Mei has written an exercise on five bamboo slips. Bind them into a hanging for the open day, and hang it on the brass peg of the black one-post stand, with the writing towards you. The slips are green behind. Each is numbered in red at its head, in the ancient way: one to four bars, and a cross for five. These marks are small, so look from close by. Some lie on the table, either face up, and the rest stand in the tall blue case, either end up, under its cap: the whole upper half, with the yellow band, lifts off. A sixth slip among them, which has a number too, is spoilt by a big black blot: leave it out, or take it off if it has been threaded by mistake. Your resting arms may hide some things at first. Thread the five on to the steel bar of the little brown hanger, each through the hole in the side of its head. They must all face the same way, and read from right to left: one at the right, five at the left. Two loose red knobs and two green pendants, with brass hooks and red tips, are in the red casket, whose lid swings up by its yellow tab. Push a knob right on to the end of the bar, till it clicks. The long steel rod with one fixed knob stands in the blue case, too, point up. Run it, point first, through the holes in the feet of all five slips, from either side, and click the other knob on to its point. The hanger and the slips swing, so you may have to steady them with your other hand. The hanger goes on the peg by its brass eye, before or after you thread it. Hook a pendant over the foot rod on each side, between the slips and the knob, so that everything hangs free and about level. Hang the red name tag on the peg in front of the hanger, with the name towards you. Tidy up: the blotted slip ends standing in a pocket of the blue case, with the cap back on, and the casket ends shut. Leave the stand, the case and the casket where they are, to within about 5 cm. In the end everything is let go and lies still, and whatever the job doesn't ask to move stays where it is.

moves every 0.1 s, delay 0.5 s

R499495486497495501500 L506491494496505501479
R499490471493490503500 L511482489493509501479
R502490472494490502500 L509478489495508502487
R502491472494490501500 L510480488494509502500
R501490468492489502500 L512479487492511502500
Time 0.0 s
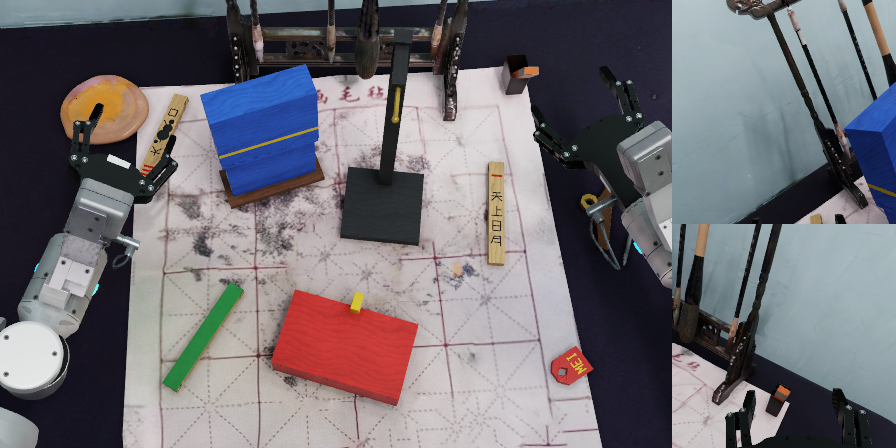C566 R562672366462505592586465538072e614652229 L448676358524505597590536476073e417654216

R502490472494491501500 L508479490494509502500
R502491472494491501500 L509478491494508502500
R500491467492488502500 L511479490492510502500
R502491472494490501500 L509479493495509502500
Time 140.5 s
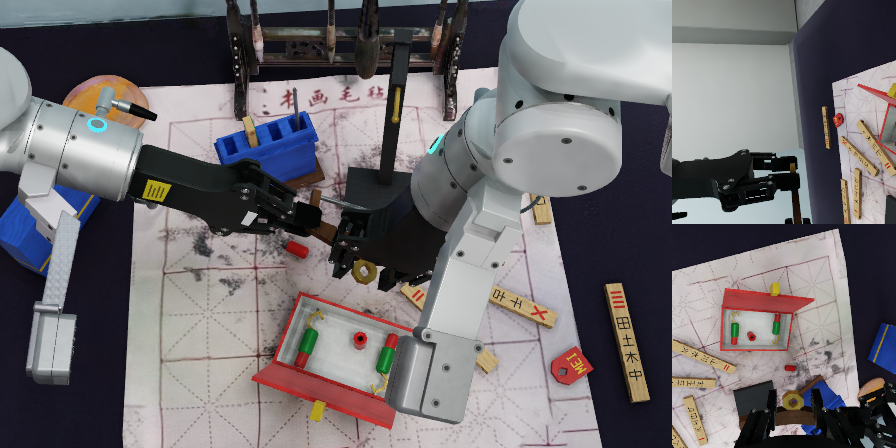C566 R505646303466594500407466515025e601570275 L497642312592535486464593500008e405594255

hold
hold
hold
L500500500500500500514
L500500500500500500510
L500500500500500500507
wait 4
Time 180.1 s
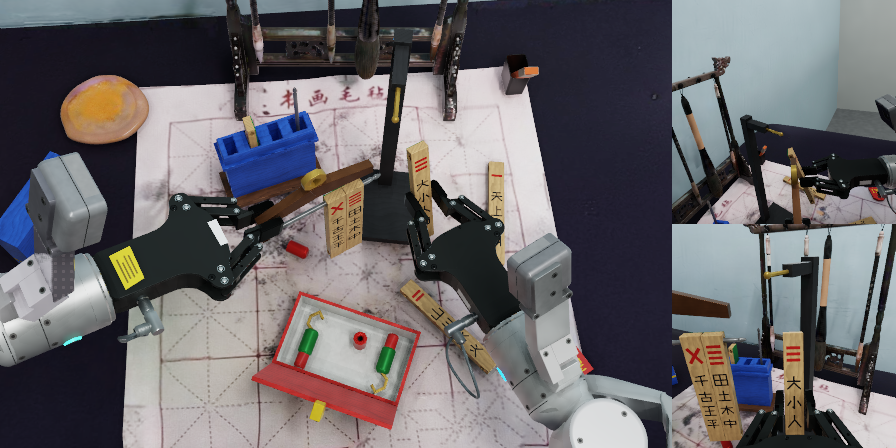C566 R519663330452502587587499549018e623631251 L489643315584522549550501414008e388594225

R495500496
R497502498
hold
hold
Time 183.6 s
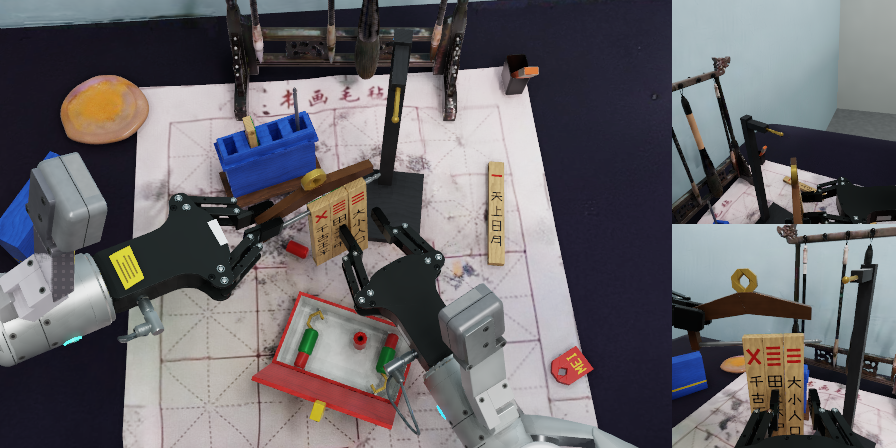C566 R505662322449497586586498551026e615638253 L489643315584522549550501414008e388594225

R507500487
R514500474
R515503474
R514510483493499495500
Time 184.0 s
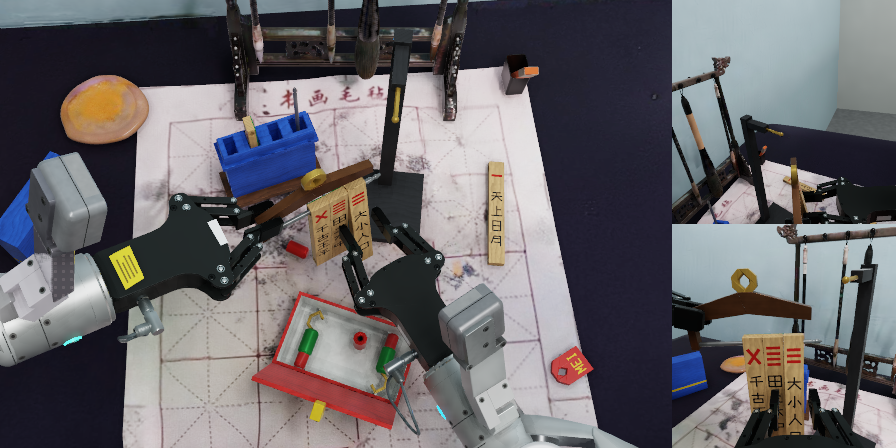C566 R505662322449497586586498551027e615638253 L489643315584522549550501414008e388594225

R515516488487498490500
R515514494486497490500
R514513498486497490500
R514512500487498490500
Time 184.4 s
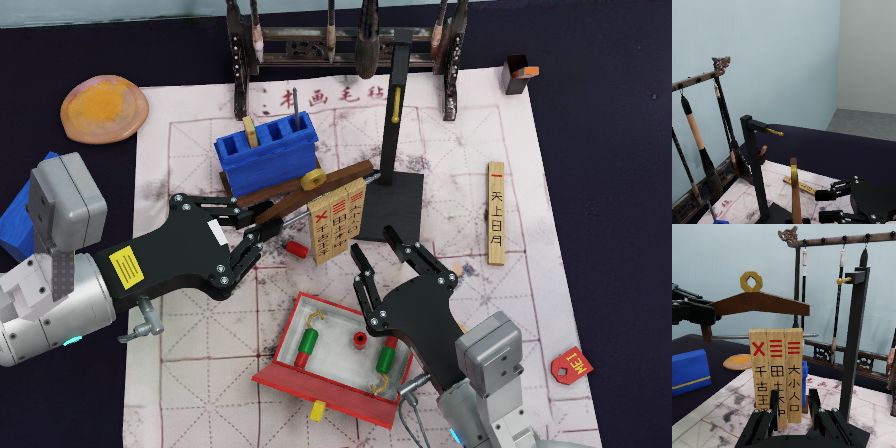C566 R508661316449497586586498551027e618637250 L489643315584522549550501414008e388594225

R513511501487497490500
R512512501487497490500
R513510502487498490500
R512511500487497490500
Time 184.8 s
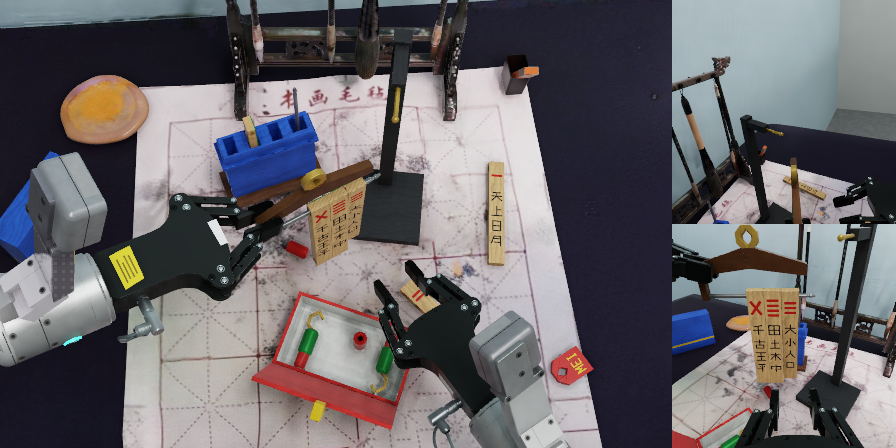C566 R514669311447520582584496555027e625631248 L489643315584522549550501414008e388594225

R511510501488497491500
R512511502487498491500
R512511502487498490500
R511511503487497490500e496498508
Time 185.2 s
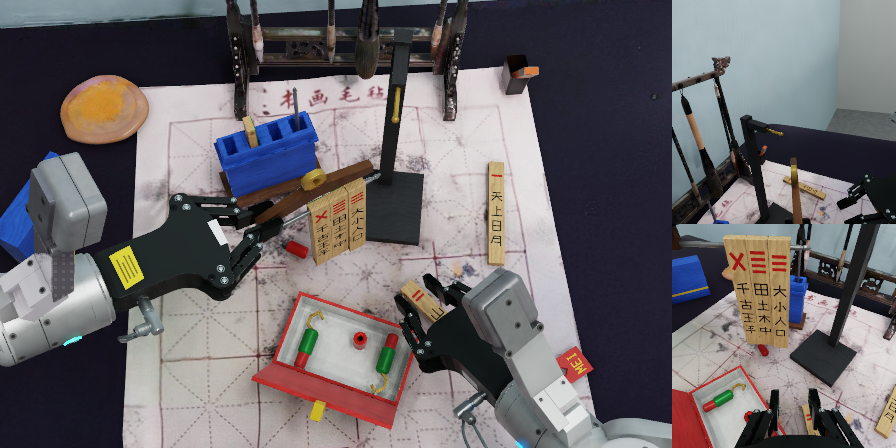C566 R519677310449545573580495559027e630624248 L489643315584522549550501414008e388594225

R510511502487497490500e493500510
R509510502488498492500
R507508502491498493500
R506506503493498494500
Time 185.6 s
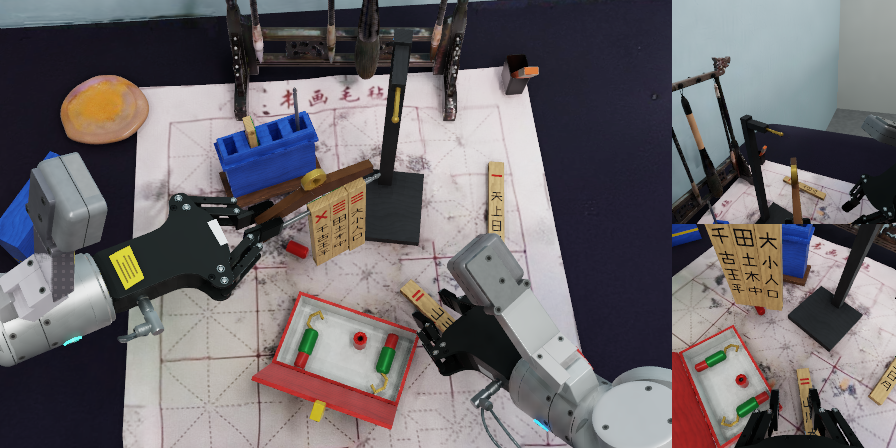C566 R524683308455567559577496564027e630620251 L489643315584522549550501414008e388594225

R502502503496499497500
R502502503497500498500
R503504500495499497500
R504504501495499496500
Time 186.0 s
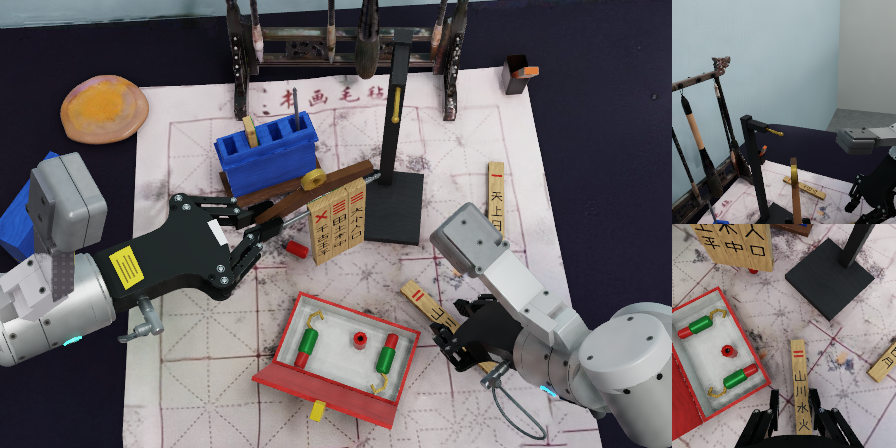C566 R529689308464583542574498568027e628619254 L489643315584522549550501414008e388594225

R503503502495499496500
R503504502495499496500
R502502502497499498500
hold
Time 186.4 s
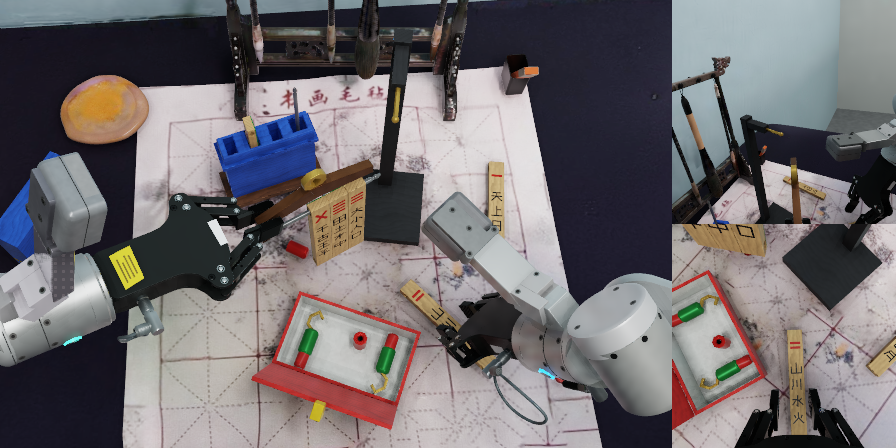C566 R531692308468588535572499569027e626619257 L489643315584522549550501414008e388594225

hold
hold
hold
hold
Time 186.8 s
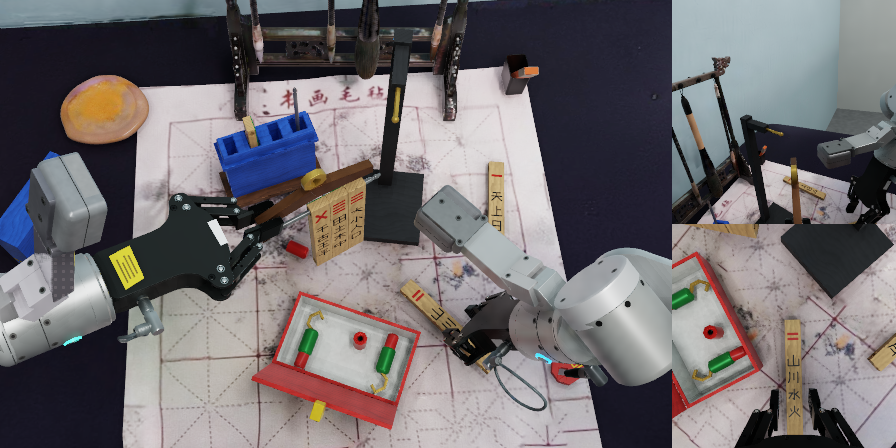C566 R533694307473592528571500570027e623618260 L489643315584522549550501414008e388594225

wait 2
R498507503
R496513504
R496514502
R496512501
R497510501500501500500
R497508500
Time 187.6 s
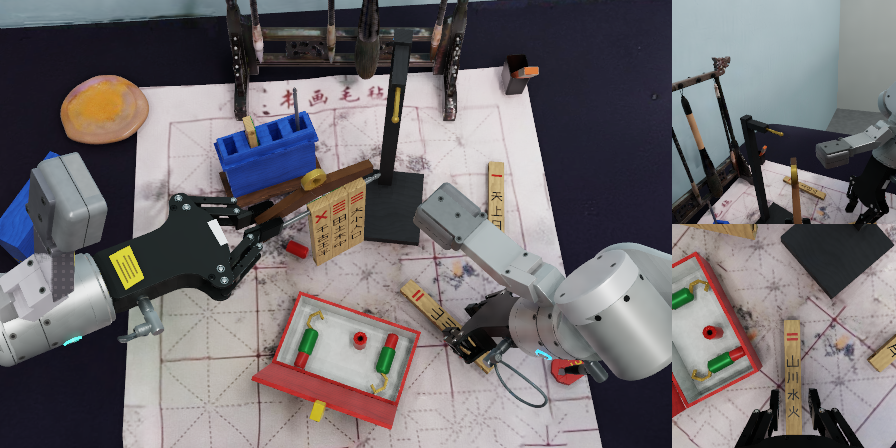C566 R533694308473592528571500571027e623618260 L489643315584522549550501414008e388594225

R497508500e496497505
R497508501e496496506
R498506503
R498504502
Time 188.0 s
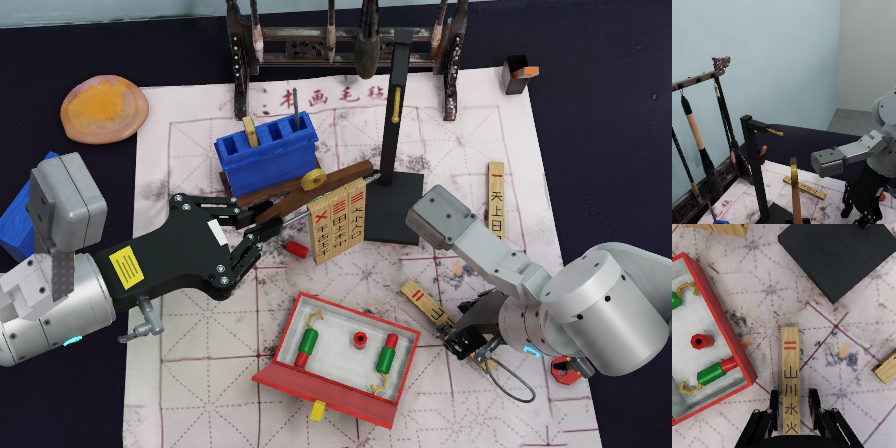C566 R531699310473592528571499570027e621620261 L489643315584522549550501414008e388594225

R498502500
hold
R499501499500500500473
R500501499500500500473
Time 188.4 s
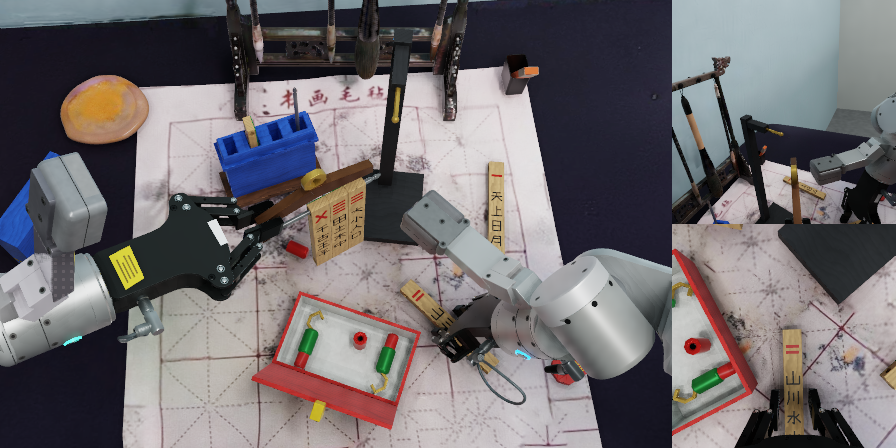C566 R531702310473592528571500570027e620620263 L489643315584522549550501414008e388594225

R500501500500500500483
R499501499500500500483
R500500499499500500483
hold
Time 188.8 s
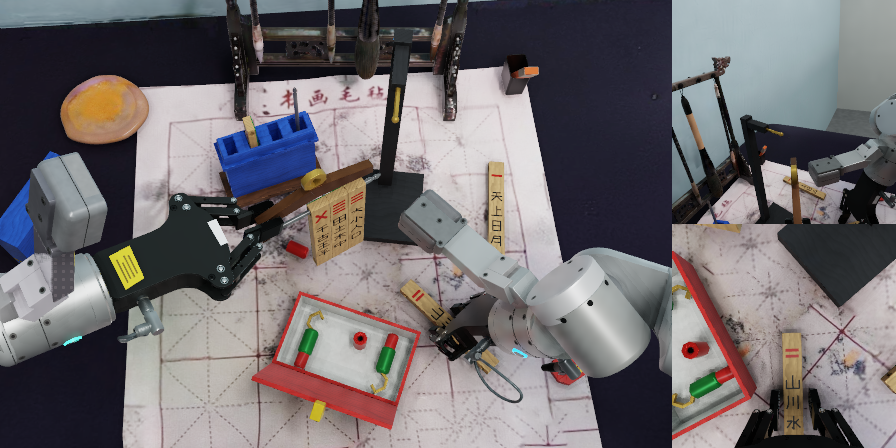C566 R530703311473592528571499570022e619620263 L489643315584522549550501414008e388594225

hold
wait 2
R499485501502501501490
R498469502503501502490
R495468507509501506490
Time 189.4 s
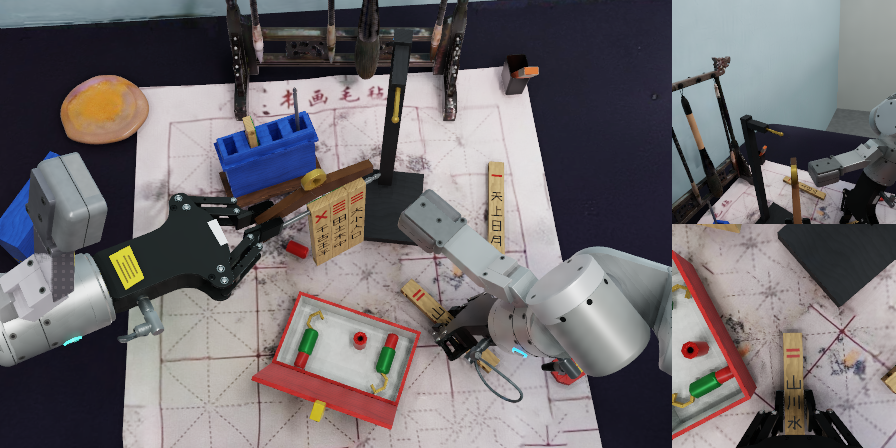C566 R530703311473592528571499570018e619620263 L489643315584522549550501414008e388594225

R495476511515502510490
R496484507515503511490
R497487505514503510490
R496488504513502510490
R496488505513502510490
R497487505514503510490
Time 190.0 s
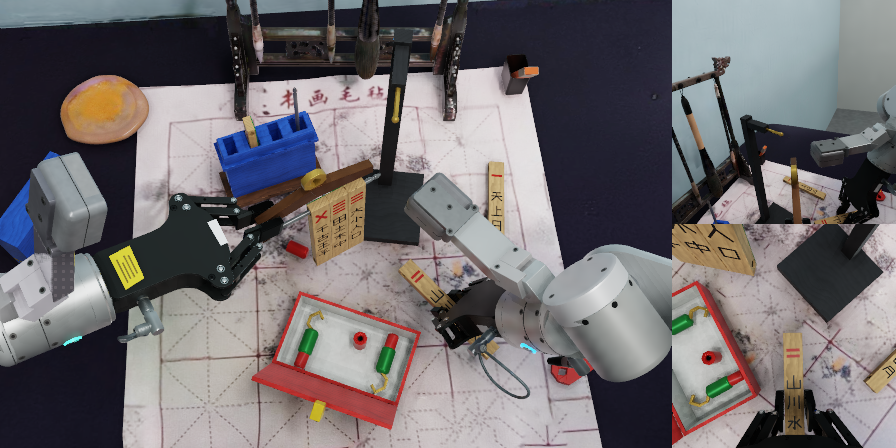C566 R528692313468587537573498569018e623618261 L489643315584522549550501414008e388594225

R496487505514503510490
R496488504513503510490
R495488505513503511490
R495488505514502511490
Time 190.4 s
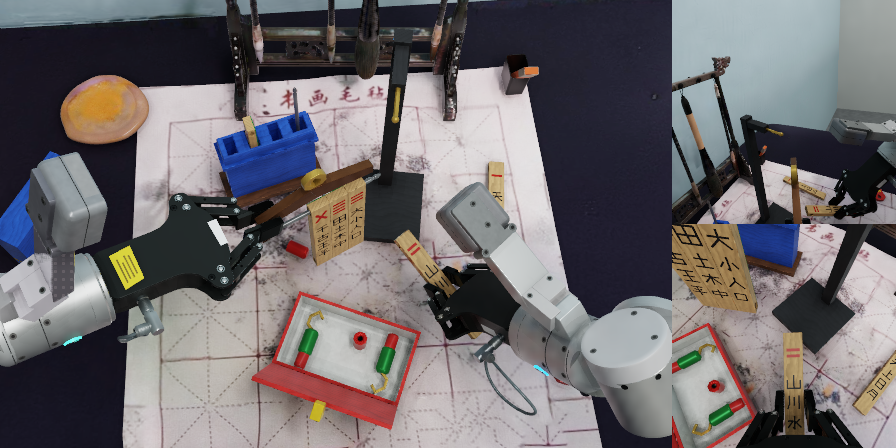C566 R526685317456571556576495565018e628618254 L489643315584522549550501414008e388594225

R496489506514502510490
R495489506514503510490
R494488506514503510490
R494489505513502510490
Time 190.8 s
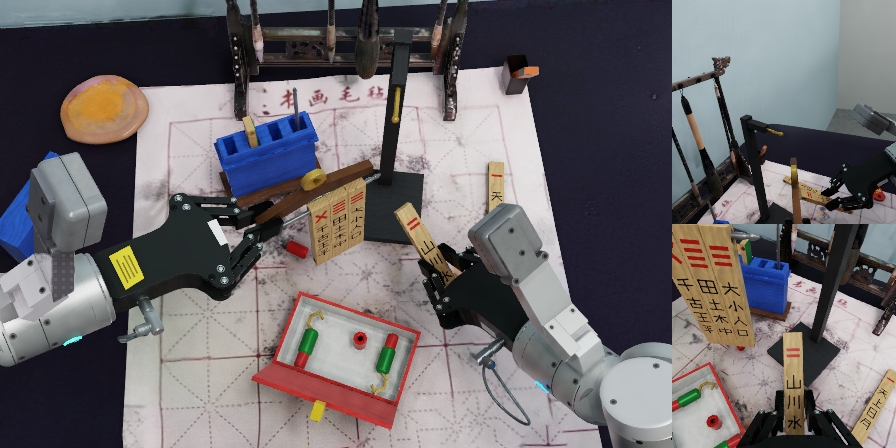C566 R523678321449549571579494561018e630621250 L489643315584522549550501414008e388594225

R494488506513502510490
R494488506514503510490e485523498
R493487506514503511490e483524498
R493493502509502508490
